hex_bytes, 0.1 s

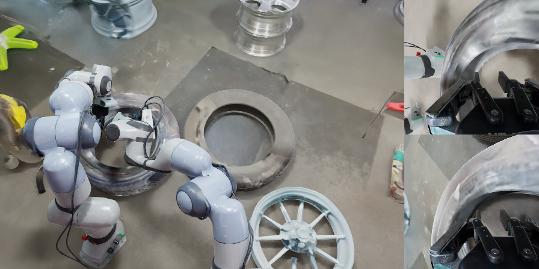R -279 1157 778, 18 77 61, 16 59 -79, 40. L -502 1152 710, -16 75 -64, -16 62 77, 40. Camera 1337, 0 85 53, 100 0 0

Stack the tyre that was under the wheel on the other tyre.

7D885C8818008008008C67E186A8718008008008AA
